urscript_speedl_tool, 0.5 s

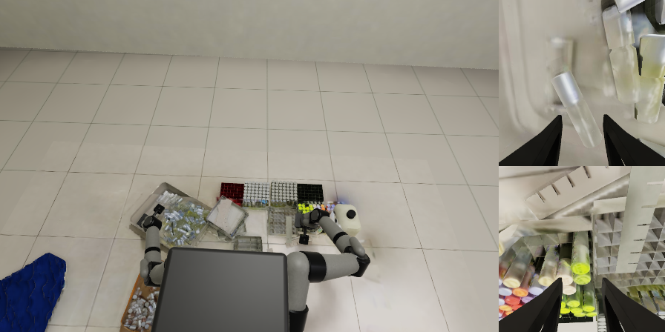R 297 1362 583, 3 97 25, -99 -1 15, 35. L -503 1444 600, -16 96 25, 86 26 -44, 38. Camera 1471, 1 82 57, 100 -2 0

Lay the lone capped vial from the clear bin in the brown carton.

speedl(in_tool([0.000, 0.000, 0.000, 0.00, 0.00, 0.00]), a=5) # right
rq_move(156) # right
speedl(in_tool([0.000, 0.001, 0.017, 0.00, 0.00, 0.00]), a=5) # left
rq_move(144) # left
